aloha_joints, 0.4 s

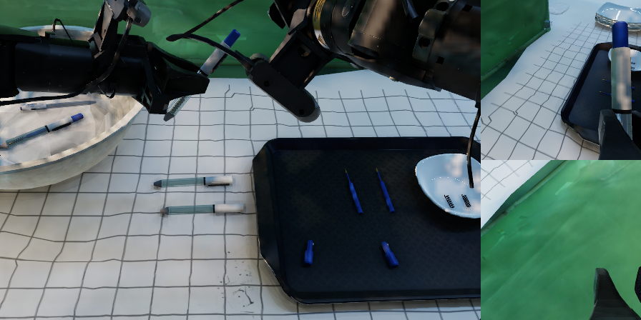R joints 44 98 -89 -55 36 -74, 440 -22 294, 89 18 -43, 13 79 60, 25. L joints -3 103 -72 -82 58 107, 426 93 215, 38 -85 -36, -91 -42 4, 13. Camera 9 48 518, 67 -3 -74, -1 -100 3
[-0.049, 1.794, -1.261, -1.425, 1.013, 1.861, 0.13, 0.771, 1.718, -1.551, -0.959, 0.632, -1.288, 0.25]

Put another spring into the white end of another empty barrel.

[0.077, 1.823, -1.347, -1.221, 1.032, 1.792, 0.00, 0.772, 1.698, -1.497, -0.992, 0.722, -1.079, 0.26]
